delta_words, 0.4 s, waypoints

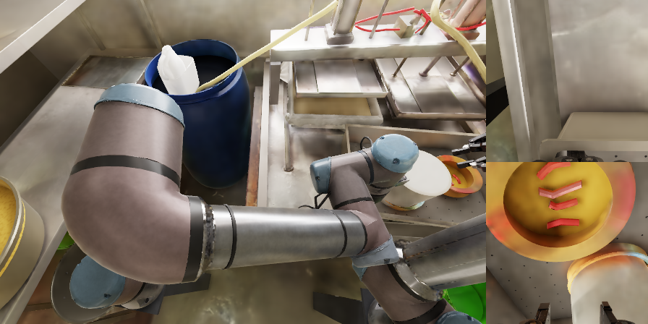R 643 581 330, -68 72 13, -29 -10 -95, 47. L 326 644 206, 18 98 -3, 18 0 98, 0. Camera 703, -6 86 51, 100 7 0

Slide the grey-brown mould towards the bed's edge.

R left 10 down 6 away 14 tipnear 1 cw 2 tipleft 1 close 1 L left 35 up 2 away 2 tipaway 1 cw 1 tipleft 4 close 1
